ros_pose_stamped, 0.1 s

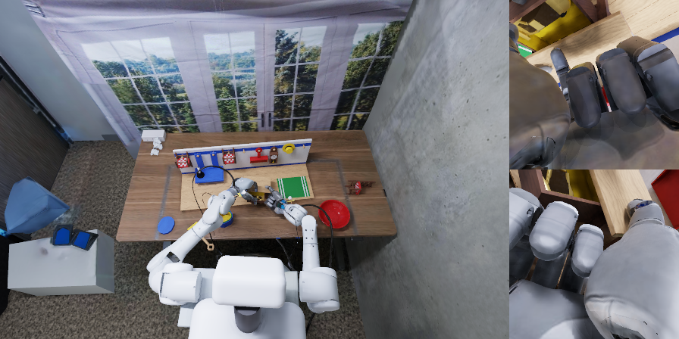R 569 -72 83, 64 77 0, 3 -2 100, 37, tips -58 -135 244, -55 -180 244, -21 -128 155, -1 -126 152, 16 -134 143. L 516 -13 122, -4 -26 -96, 100 -1 -4, 38, tips -75 149 217, -73 195 216, -33 154 119, -11 157 116, 4 170 108. Camera -157 -15 1381, 55 0 -83, 1 -100 0
right_pose: {position: {x: 0.5694, y: -0.0722, z: 0.0832}, orientation: {x: 0.251, y: 0.662, z: 0.669, w: 0.228}}
right_gripper: {position: 0.0370}
right_thumb: {thumb_x: -0.0576, thumb_y: -0.1345, thumb_z: 0.2436}
right_index: {index_x: -0.0548, index_y: -0.1803, index_z: 0.2442}
right_middle: {middle_x: -0.0208, middle_y: -0.1282, middle_z: 0.1547}
right_ring: {ring_x: -0.0007, ring_y: -0.1263, ring_z: 0.1517}
right_little: {little_x: 0.0158, little_y: -0.1336, little_z: 0.1431}
left_pose: {position: {x: 0.5163, y: -0.0127, z: 0.1220}, orientation: {x: 0.703, y: 0.698, z: -0.110, w: 0.078}}
left_gripper: {position: 0.0381}
left_thumb: {thumb_x: -0.0745, thumb_y: 0.1490, thumb_z: 0.2171}
left_index: {index_x: -0.0731, index_y: 0.1954, index_z: 0.2164}
left_middle: {middle_x: -0.0333, middle_y: 0.1541, middle_z: 0.1190}
left_ring: {ring_x: -0.0111, ring_y: 0.1570, ring_z: 0.1164}
left_little: {little_x: 0.0043, little_y: 0.1698, little_z: 0.1076}

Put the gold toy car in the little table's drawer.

right_pose: {position: {x: 0.5695, y: -0.0722, z: 0.0832}, orientation: {x: 0.250, y: 0.661, z: 0.669, w: 0.228}}
right_gripper: {position: 0.0000}
right_thumb: {thumb_x: -0.0579, thumb_y: -0.1338, thumb_z: 0.2437}
right_index: {index_x: -0.0549, index_y: -0.1805, index_z: 0.2442}
right_ring: {ring_x: -0.0007, ring_y: -0.1262, ring_z: 0.1518}
left_pose: {position: {x: 0.5186, y: -0.0059, z: 0.1426}, orientation: {x: 0.719, y: 0.685, z: -0.083, w: 0.080}}
left_gripper: {position: 0.0410}
left_thumb: {thumb_x: -0.0741, thumb_y: 0.1498, thumb_z: 0.2170}
left_index: {index_x: -0.0730, index_y: 0.1953, index_z: 0.2164}
left_middle: {middle_x: -0.0333, middle_y: 0.1541, middle_z: 0.1191}
